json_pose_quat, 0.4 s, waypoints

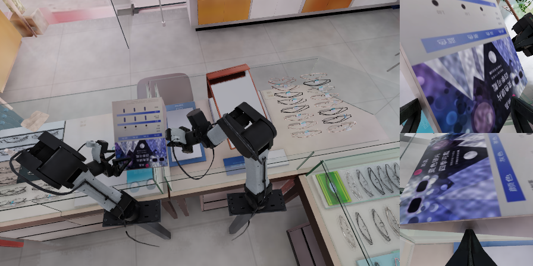R 256 82 235, 5 86 -51, 98 5 18, 0. L 216 278 251, 57 -70 -42, -58 -71 40, 97. Camera -177 -27 1090, 49 -2 -87, -8 -100 -2
{"right": {"position": [0.256, 0.082, 0.235], "rotation": [0.300, -0.565, -0.659, -0.396], "gripper": 0.000}, "left": {"position": [0.216, 0.278, 0.251], "rotation": [0.334, 0.825, -0.179, 0.420], "gripper": 0.097}}

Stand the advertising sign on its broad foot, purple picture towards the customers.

{"right": {"position": [0.259, 0.090, 0.242], "rotation": [0.303, -0.552, -0.663, -0.405]}, "left": {"position": [0.216, 0.274, 0.254], "rotation": [0.340, 0.820, -0.180, 0.423], "gripper": 0.098}}
